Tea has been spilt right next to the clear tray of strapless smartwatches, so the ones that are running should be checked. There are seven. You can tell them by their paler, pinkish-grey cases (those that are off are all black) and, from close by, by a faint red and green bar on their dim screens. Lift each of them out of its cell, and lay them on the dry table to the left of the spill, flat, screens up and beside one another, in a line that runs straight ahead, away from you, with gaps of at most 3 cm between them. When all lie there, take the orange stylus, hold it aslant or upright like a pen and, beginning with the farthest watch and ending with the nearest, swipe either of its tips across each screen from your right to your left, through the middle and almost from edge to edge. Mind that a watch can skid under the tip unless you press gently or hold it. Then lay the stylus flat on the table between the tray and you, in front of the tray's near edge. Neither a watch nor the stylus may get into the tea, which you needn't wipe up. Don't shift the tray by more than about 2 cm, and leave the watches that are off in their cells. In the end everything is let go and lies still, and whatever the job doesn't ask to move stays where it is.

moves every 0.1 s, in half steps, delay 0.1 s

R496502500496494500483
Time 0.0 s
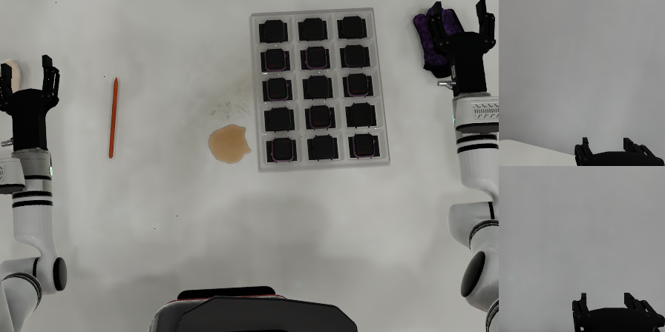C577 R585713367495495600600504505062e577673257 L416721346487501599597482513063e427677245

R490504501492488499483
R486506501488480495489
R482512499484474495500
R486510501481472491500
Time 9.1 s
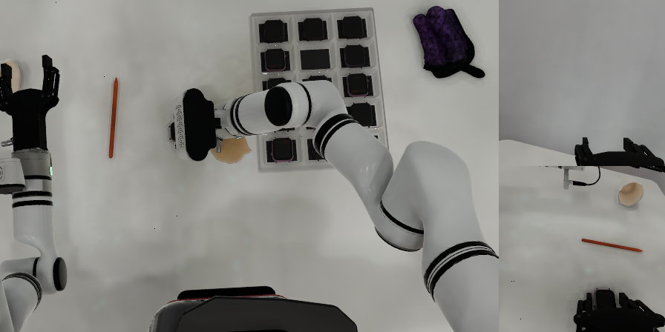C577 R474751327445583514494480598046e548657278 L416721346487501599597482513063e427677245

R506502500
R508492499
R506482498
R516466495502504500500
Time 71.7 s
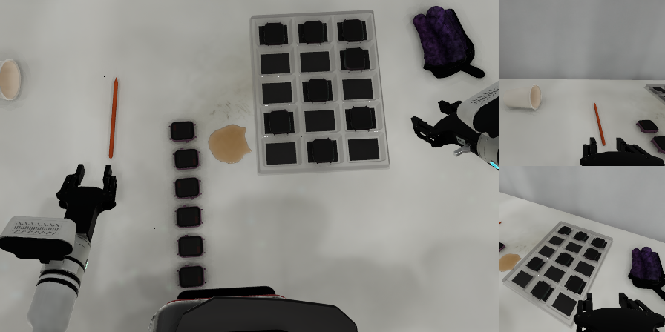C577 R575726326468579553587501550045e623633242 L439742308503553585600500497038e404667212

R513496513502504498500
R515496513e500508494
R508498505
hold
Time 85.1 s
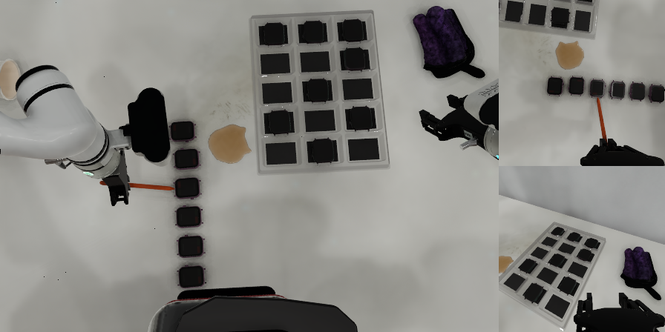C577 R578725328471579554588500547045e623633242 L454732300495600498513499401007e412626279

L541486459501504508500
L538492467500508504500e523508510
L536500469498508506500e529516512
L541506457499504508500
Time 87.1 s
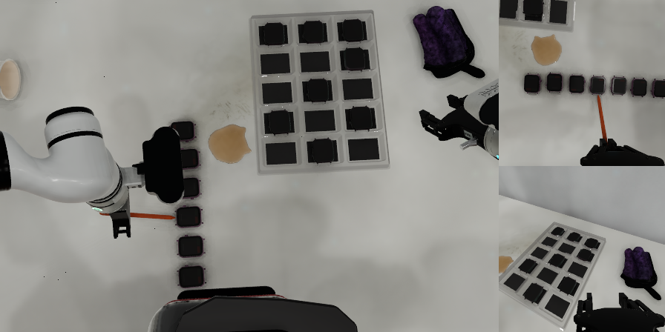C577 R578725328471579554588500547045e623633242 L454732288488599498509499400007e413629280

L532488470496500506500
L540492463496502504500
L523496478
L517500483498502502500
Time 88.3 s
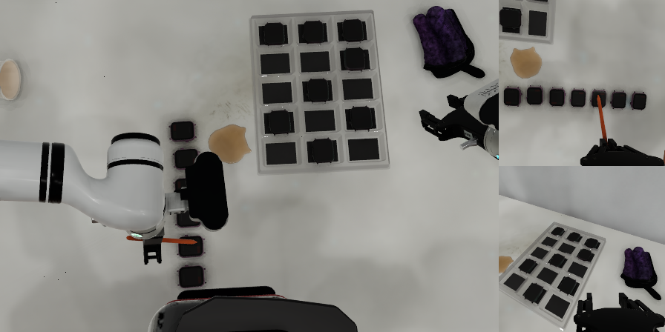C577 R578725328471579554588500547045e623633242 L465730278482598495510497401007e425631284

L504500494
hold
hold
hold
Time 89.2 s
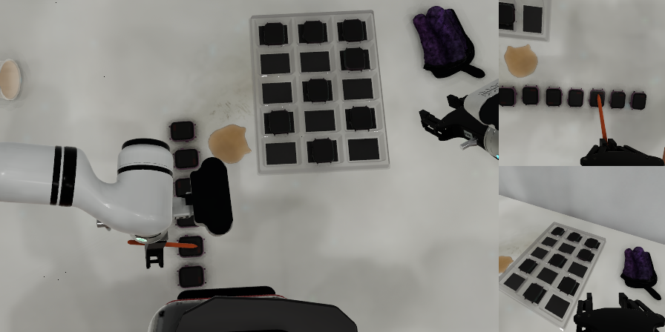C577 R578725328471579554588500547045e623633242 L465732277479598495510497401007e427633284

L478502499
L472502500
L470504500
L472504500e471508486
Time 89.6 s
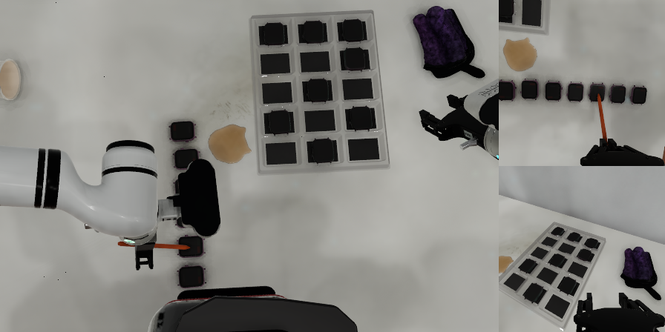C577 R578725328471579554588500547045e623633242 L461732276480598495509496401007e423632283

L474502500e471510486
L480502499
L486502501
L494492502
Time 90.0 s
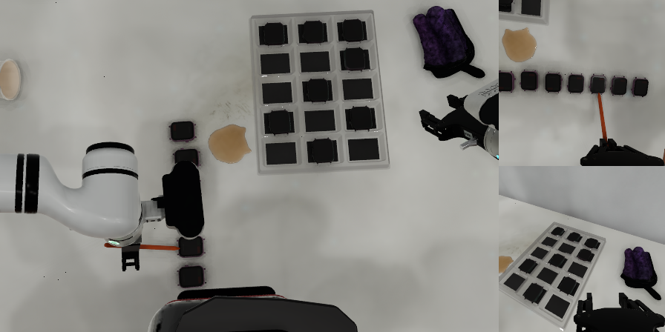C577 R578725328471579554588500547045e623633242 L456733276480598494510496401007e418633281

L498482500
L521482481496498504500
L539488459493494509500
L538494465494498502500
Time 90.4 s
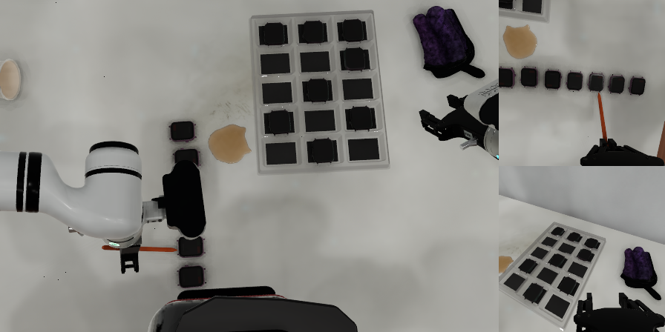C577 R578725328471579554588500547045e623633242 L458730274477597492512495401007e420633282

L536500466494500504500
L543504455493496509500
L539504461494500504500
L515508485
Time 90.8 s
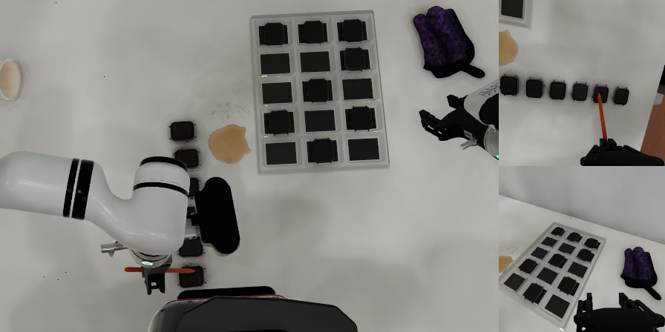C577 R578725328471579554588500547045e623633242 L465730266474596488515491402007e431636284

L498514498
L494510500
L494504498
L488502499
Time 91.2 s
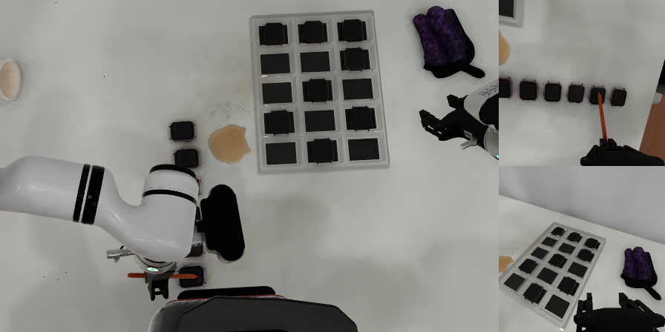C577 R578725328471579554588500547045e623633242 L465732265473595487515491401007e432637284

L478502497
L472504500
L472504500e465508488
L474502500e467508488
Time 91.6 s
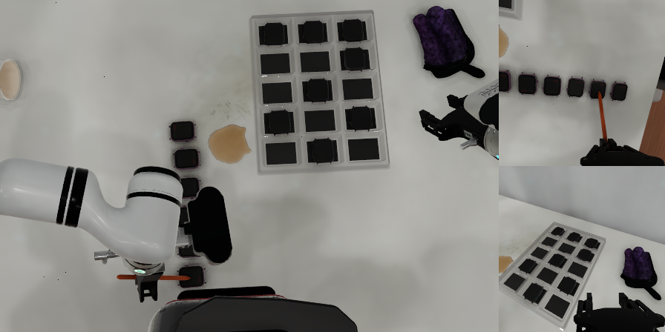C577 R578725328471579554588500547045e623633242 L461732264473595487514491401007e428637283

L474502498
L480502501
L486502501
L494492500
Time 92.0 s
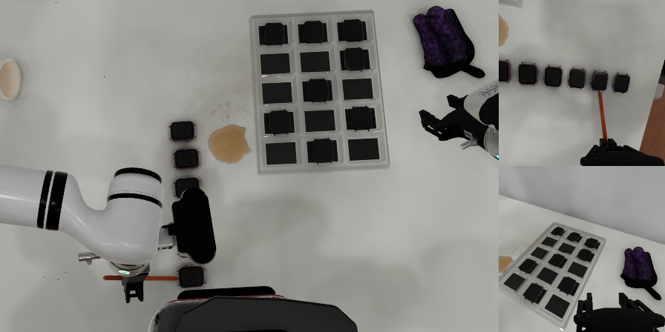C577 R578725328471579554588500547045e623633242 L456733264473595487515491401007e423638282

L498484500
L521484481496496502500
L541488459492494507500
L538494463494500504500
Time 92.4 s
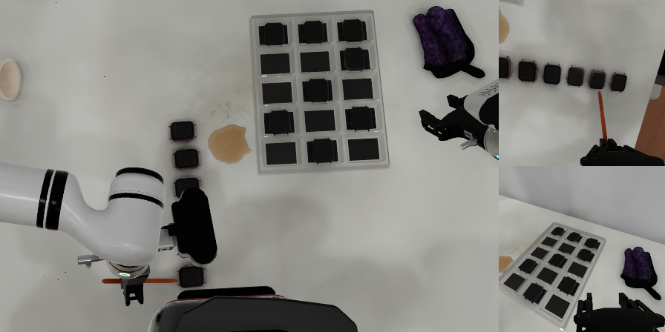C577 R578725328471579554588500547045e623633242 L458730261471595485518490402007e425637282

L537500461494500504500
L543502455492496507500
L537502461492500505500
L515508483
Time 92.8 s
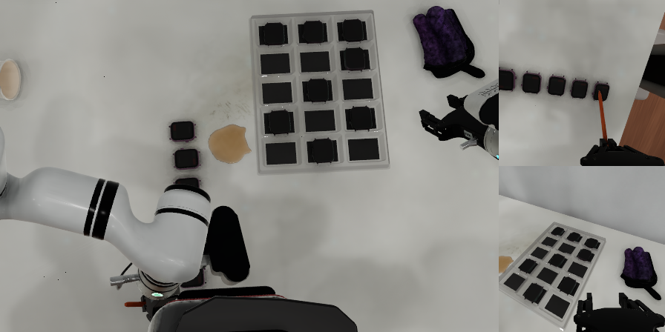C577 R578725328471579554588500547045e623633242 L466730253468593480520486403007e436641283

L500514496
L494512500
L494504498
L488502499
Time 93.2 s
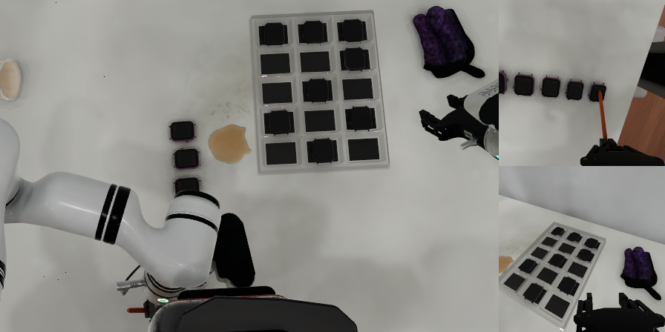C577 R578725328471579554588500547045e623633242 L466732252467592480520486403007e438643283

L480504499
L474504500e467510492
L474504500e465510490
L482502499
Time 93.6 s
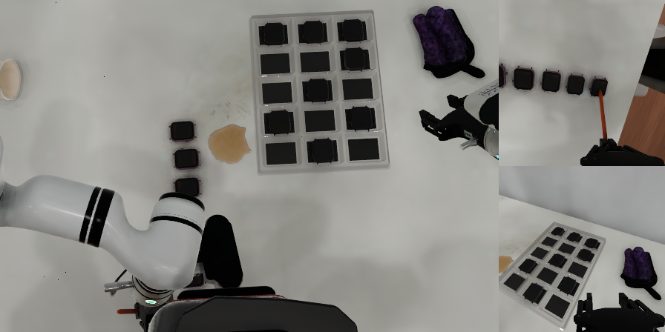C577 R578725328471579554588500547045e623633242 L462732251467592480519485403007e434643282

L484502499
L482502499
L486502501
L490502501
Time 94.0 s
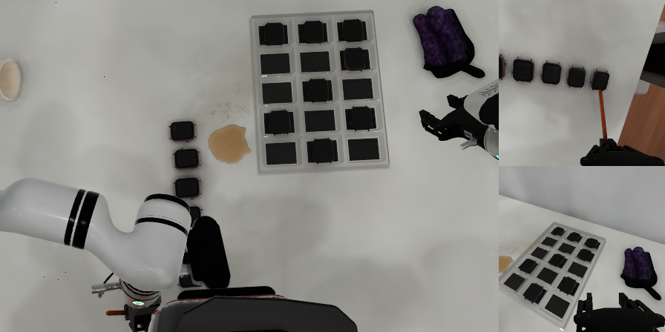C577 R578725328471579554588500547045e623633242 L458733251467592479520485403007e430644281

L490502499
L494492500e485506493
L500484502e490502497
L500490500
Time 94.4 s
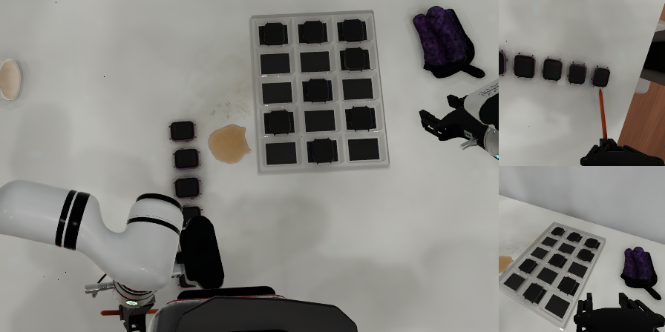C577 R578725328471579554588500547045e623633242 L457732251467592480520485403007e428644281

L498496500
hold
hold
hold
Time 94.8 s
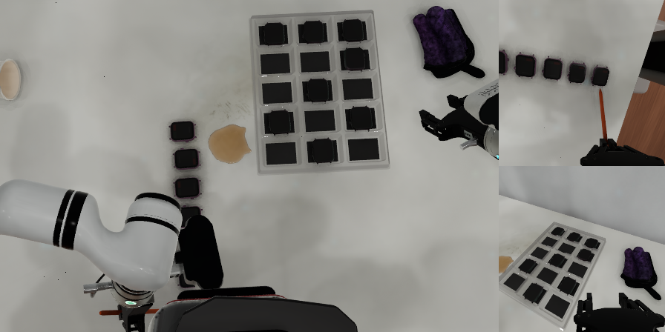C577 R578725328471579554588500547045e623633242 L456731251467592480520486403007e427644281

hold
L515490507502498494490
L529482514503498490494
L544486527505500486495
L558490534505500482495
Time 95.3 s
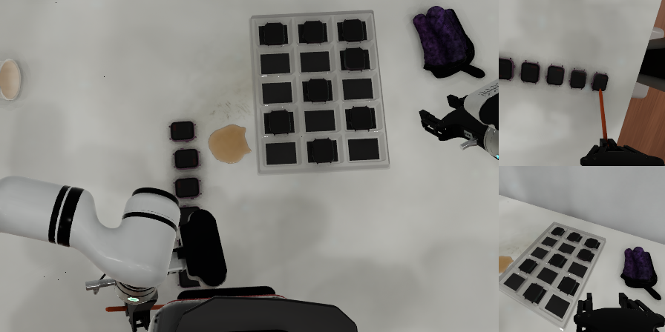C577 R578725328471579554588500547045e623633242 L461729253472594481519486403007e427642281

L552494533505498484495
L550506531507500483495
L556516534507502481495
L563518536507502480495
